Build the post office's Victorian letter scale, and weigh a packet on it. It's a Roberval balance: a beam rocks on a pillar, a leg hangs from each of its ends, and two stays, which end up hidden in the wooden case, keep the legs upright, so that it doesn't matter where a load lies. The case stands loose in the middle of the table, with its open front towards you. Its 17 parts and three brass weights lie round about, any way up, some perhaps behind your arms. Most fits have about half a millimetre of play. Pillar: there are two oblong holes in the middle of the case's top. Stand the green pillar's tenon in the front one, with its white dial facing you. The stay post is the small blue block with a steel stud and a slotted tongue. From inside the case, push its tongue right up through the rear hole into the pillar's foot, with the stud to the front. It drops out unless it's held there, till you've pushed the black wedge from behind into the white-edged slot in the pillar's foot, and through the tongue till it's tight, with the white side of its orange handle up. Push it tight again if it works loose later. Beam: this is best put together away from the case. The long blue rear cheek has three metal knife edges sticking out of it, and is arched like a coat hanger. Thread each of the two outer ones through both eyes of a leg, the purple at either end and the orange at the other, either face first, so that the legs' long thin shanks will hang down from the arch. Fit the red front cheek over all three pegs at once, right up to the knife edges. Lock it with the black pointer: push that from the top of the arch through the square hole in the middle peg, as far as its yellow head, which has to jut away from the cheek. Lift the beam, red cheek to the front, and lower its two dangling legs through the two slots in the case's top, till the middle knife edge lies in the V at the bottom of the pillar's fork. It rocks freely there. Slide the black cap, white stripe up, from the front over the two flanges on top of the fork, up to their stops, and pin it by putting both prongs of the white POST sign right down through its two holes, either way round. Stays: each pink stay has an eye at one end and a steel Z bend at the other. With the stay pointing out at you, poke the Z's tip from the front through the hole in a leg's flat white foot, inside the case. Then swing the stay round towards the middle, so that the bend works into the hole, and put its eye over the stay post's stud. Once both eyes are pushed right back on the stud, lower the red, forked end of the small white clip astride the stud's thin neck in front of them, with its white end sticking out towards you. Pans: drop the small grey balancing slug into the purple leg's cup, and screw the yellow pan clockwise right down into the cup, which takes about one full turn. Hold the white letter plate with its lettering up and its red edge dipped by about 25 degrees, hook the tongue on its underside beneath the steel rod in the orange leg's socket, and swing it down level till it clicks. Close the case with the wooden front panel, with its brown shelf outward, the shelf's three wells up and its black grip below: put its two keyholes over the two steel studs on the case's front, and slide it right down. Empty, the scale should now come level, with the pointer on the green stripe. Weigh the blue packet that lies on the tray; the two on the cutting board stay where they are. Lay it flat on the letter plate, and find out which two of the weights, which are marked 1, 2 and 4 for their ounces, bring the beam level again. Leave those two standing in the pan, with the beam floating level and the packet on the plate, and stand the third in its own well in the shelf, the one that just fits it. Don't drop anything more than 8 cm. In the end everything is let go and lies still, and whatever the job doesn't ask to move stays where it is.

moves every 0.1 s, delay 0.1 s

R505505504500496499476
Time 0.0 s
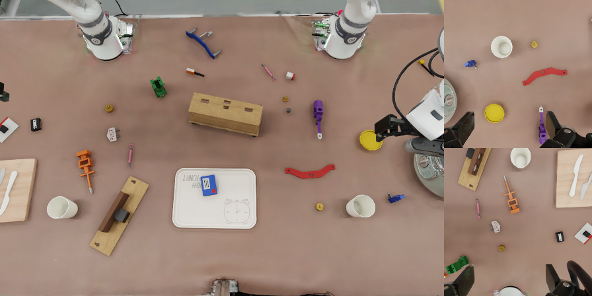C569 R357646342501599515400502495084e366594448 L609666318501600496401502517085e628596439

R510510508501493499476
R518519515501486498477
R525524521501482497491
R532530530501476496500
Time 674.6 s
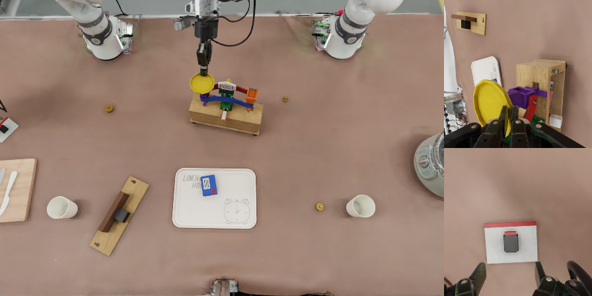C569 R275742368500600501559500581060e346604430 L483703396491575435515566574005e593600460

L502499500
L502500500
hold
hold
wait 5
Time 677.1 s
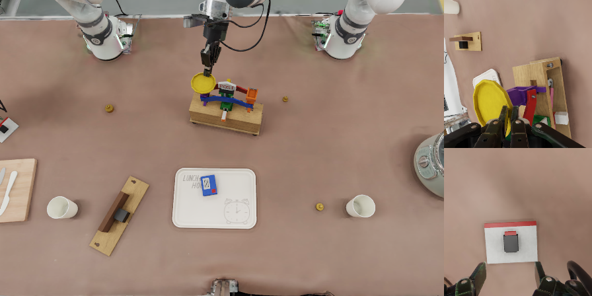C569 R275742368500600501559500581060e346604430 L486703395478576439531565569005e601597459

L501499498500509501495
L501499498501509501495
L501499498501508501495
L502499498501508502495
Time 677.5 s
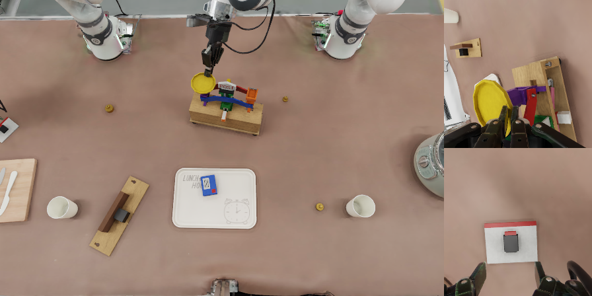C569 R275742368500600501559500581060e346604430 L486703395474576440537565567005e602596458

L502500498500508502495
L502500498500508501495
L502499499500508501495
L501499499500508501495
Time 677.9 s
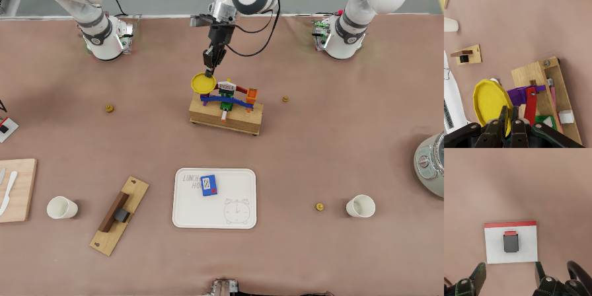C569 R275742368500600501559500581060e346604430 L487703394469576442541565564005e604596458

L501498498501508501495
L502498498501508501495
L502498498501508501495
L502498498501508502495
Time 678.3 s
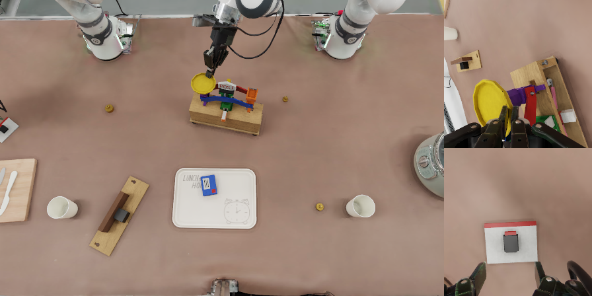C569 R275742368500600501559500581060e346604430 L487703394466576445546565561005e605595457

L502498498500508502495
L502498498500508502495
L501498498500508501495
L501498498501508501495
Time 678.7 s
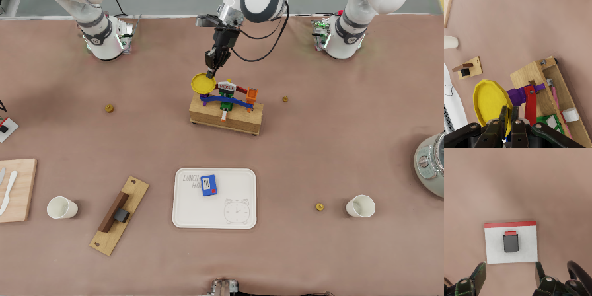C569 R275742368500600501559500581060e346604430 L488703394461576448550565558005e606595457

L501498498501508501495
L502498498501508501495
L502498498501508501495
L502498498500508502495
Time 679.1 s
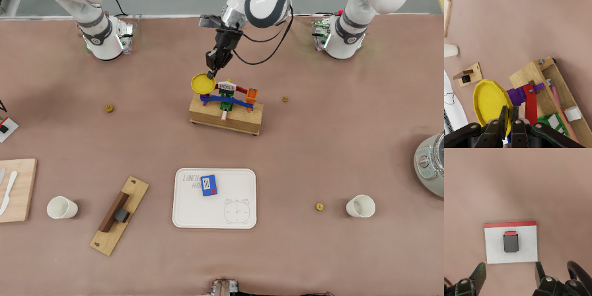C569 R275742368500600501559500581060e346604430 L488703393458576451554565554005e607595456

L502497498501507502495
L502497498501507502495
L502497498501507501495
L502497498501507501495
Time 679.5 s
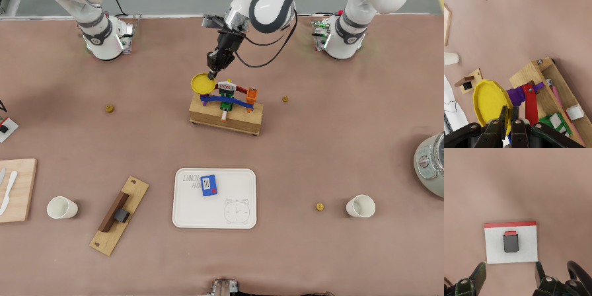C569 R275742368500600501559500581060e346604430 L489703393454576454558565550005e607595455

L502498498501507501495
L501498498501506502495
L501498499501504502495
L500498499
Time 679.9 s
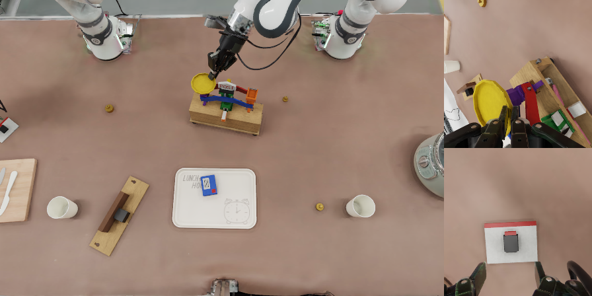C569 R275742368500600501559500581060e346604430 L489703392451576457561565545005e608595454

L500498499
L499498500
L499498500
L500498499
L500498499
L500498500
L500498500
L500498499
L499498499
L499498499
L499498499
L499494499502501501495
L498491499503501500495
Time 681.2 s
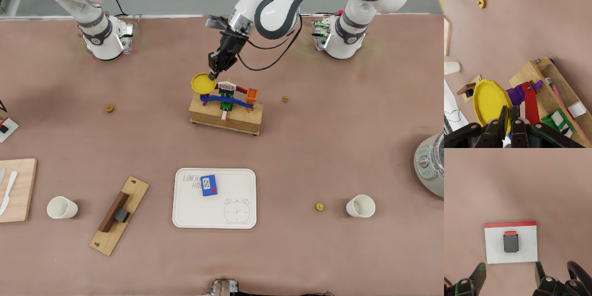C569 R275742368500600501559500581060e346604430 L489703392451576457561565545005e608595454

L498489499504500499495
L499489501504499499495
L501492501503499500495
L501495502
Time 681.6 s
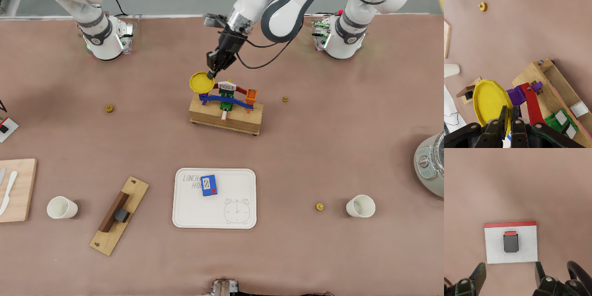C569 R275742368500600501559500581060e346604430 L488701392451577460562563546005e609595455

L502498501
L502499501
hold
hold
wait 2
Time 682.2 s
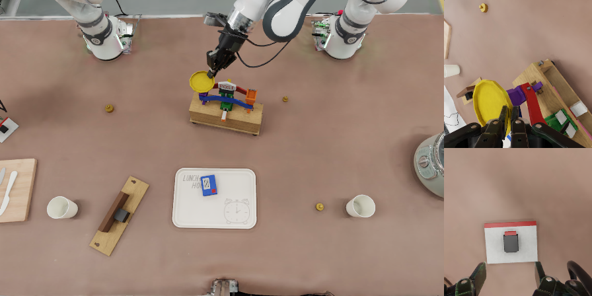C569 R275742368500600501559500581060e346604430 L488700392451578460562563546005e610594455

hold
hold
L501499500500499499514
L500500500500500499512
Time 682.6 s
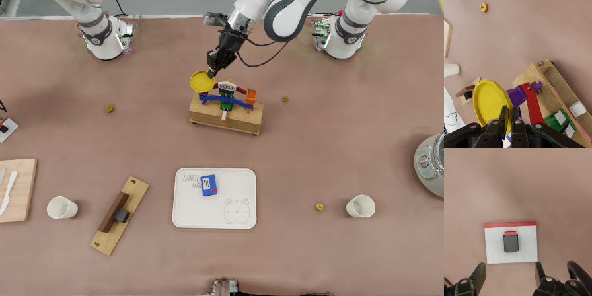C569 R275742368500600501559500581060e346604430 L489700392451578461562563547005e610594455

L500500500500500500512
hold
L500501499
L500501498
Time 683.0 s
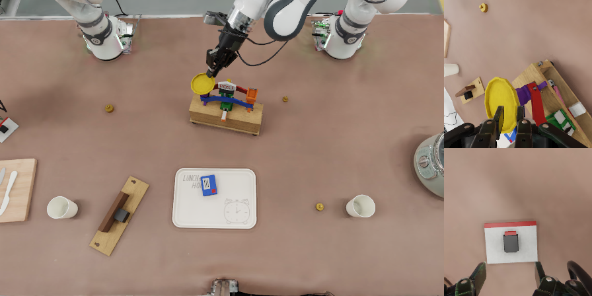C569 R275742368500600501559500581060e346604430 L489699393451578461562562547017e610594455

L500501498
L500501498
hold
hold
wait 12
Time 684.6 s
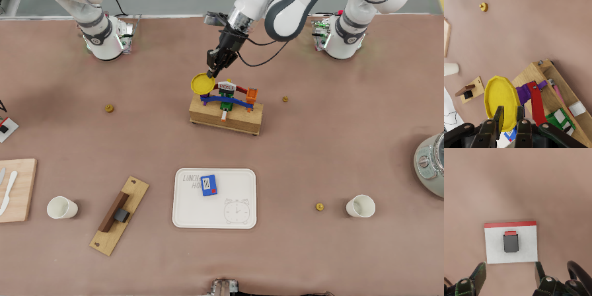C569 R275742368500600501559500581060e346604430 L489699392451578461562563548017e610594455

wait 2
L501497502
L504493505
L507487507
L511482510
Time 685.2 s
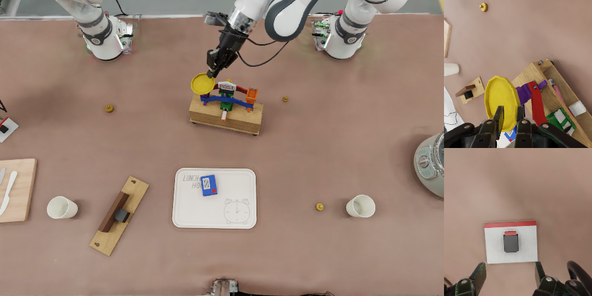C569 R275742368500600501559500581060e346604430 L489699392451578461562563547017e611594456

L511483510
L510487509
L509492508
L507496506
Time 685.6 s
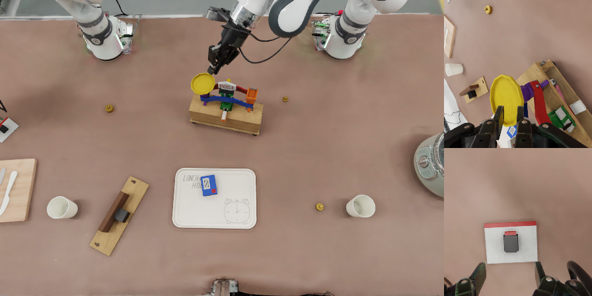C569 R275742368500600501559500581060e346604430 L490696393450577461561564547017e614593456

L506498505
L505498505
L505497505
L504497505
L504497505
L504497504
L505497504
L505497504
L505497504
L505497504
L505497504
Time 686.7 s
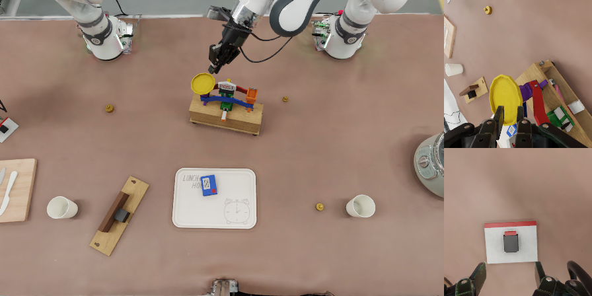C569 R275742368500600501559500581060e346604430 L491696394450577461561564547017e615593457

L504497504
L503497504
L502498503
hold
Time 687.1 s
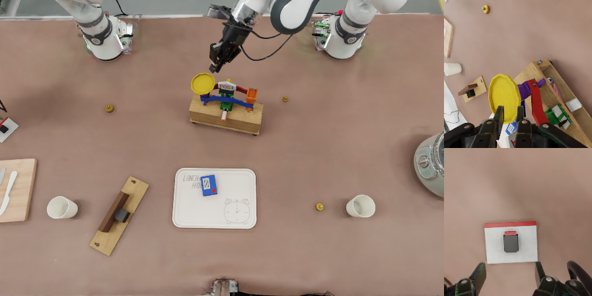C569 R275742368500600501559500581060e346604430 L492695394451578461562563547017e616593457

hold
hold
L501497501502496501517
L503494502503493502517
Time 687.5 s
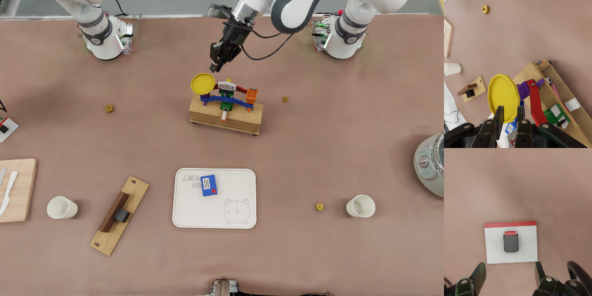C569 R275742368500600501559500581060e346604430 L492695395451578461562563548017e616593458

L502493502506487504517
L501493501508481505505
L499495500510476507500
L496496498511473508500
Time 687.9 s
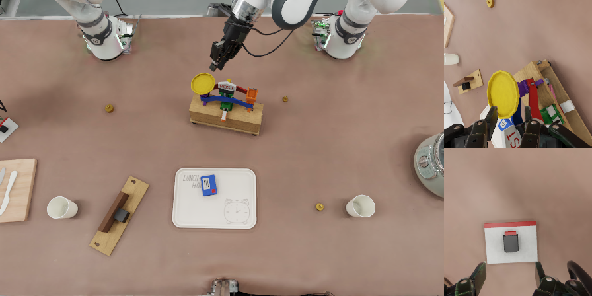C569 R275742368500600501559500581060e346604430 L493694395454579459554561558034e618592458

L492496495512471510500
L490496493512470510500
L489497492512469511500
L488498491512469511500
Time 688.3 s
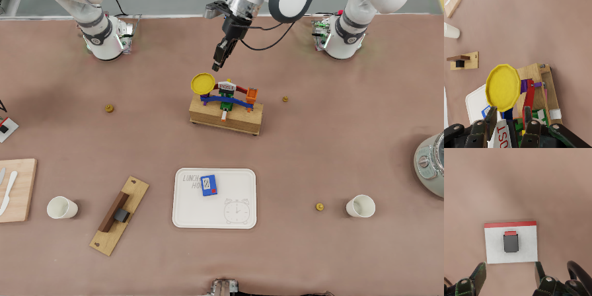C569 R275742368500600501559500581060e346604430 L494693396460581457530556578034e618592459

L486499491511468511500
L485500491511468511500
L484501491511468511500
L483503490511469511500
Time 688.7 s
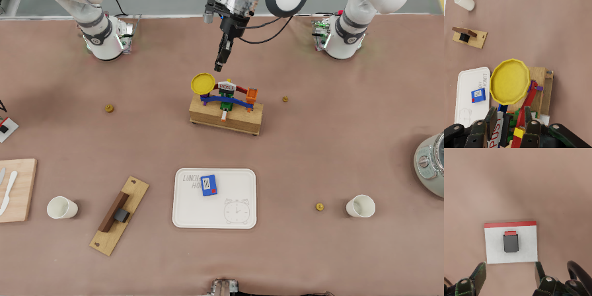C569 R275742368500600501559500581060e346604430 L494692395466583456498547588034e618592460

L482504489511469510500
L482505488511469510500
L481504488510468510500
L481504488510468511500
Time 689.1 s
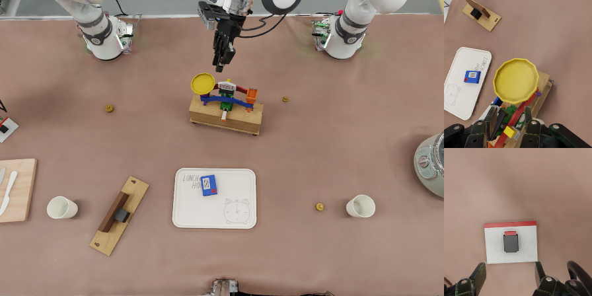C569 R275742368500600501559500581060e346604430 L494691395471585456466534588034e616592459

L481504489509468511500
L482504489509468511500
L482504489509467510500
L482503488509467510500
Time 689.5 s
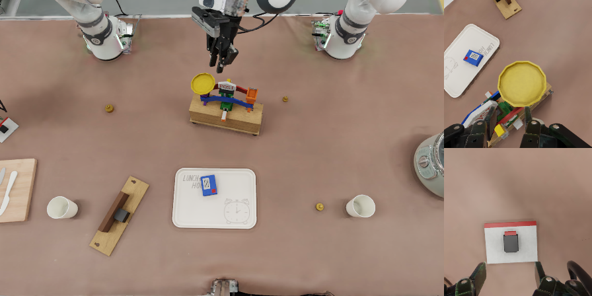C569 R275742368500600501559500581060e346604430 L493692394476587458437520576034e613593459

L482503488509467510500
L481503487509467510500
L482504487509467509500
L482504487508467509500
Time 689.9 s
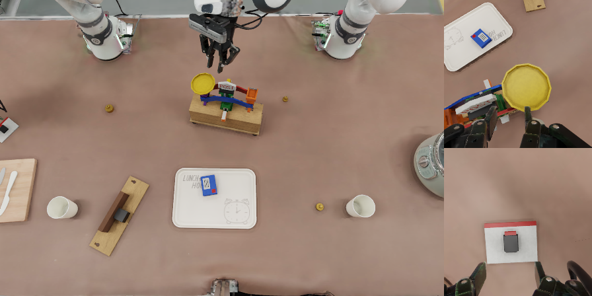C569 R275742368500600501559500581060e346604430 L492691394481590461415506553034e610594458

L482504486508467509500
L482504486508467509500
L482504485507467508500
L483504484507466508500
